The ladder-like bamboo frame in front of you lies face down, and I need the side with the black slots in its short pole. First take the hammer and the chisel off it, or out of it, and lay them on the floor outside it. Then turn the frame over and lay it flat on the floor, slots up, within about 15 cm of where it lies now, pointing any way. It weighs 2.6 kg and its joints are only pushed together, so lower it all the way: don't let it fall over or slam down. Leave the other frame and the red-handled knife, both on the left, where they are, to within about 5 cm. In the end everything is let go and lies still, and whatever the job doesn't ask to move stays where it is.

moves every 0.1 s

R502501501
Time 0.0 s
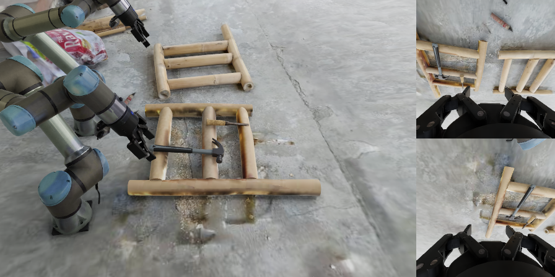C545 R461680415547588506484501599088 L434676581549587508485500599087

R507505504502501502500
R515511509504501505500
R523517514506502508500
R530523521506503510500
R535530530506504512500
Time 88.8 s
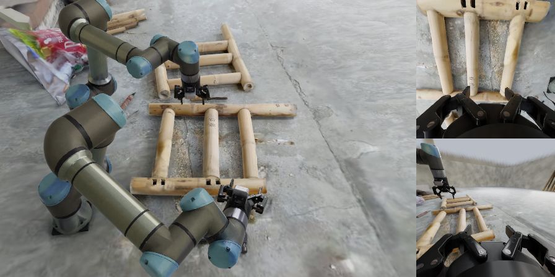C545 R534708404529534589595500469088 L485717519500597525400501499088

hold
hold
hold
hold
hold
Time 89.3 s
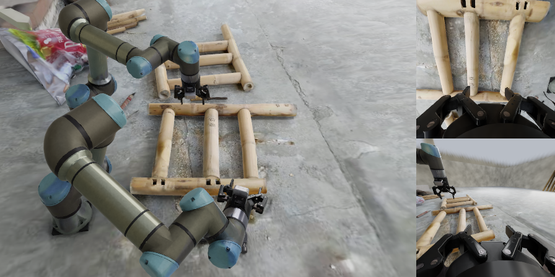C545 R534708404529534589595500469088 L485717519500597525400501499088

done
